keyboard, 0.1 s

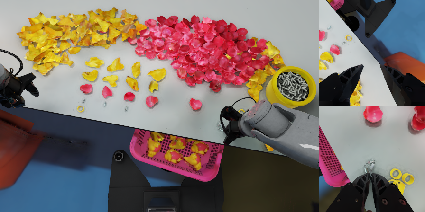R 248 839 184, -16 98 14, 65 0 76, 6. L -453 721 266, 0 100 0, -77 -1 -63, 43. Camera 853, -1 95 32, 100 1 0

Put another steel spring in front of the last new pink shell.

R> r4 s1 x6
